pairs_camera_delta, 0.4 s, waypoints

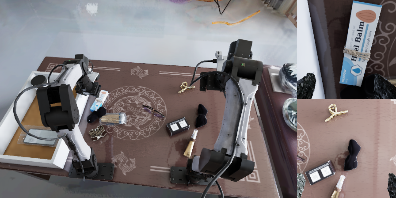R 259 -54 689, 4 8 100, 100 5 -5, 94. L -303 -23 937, 0 44 90, 98 17 -8, 67. Camera 858, -1 -55 -83

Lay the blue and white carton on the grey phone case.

R: position x=+0 y=+0 z=+0 | L: position x=+16 y=+25 z=+52 rotation rx=+0.9 ry=+6.3 rz=+4.7 grip=-1
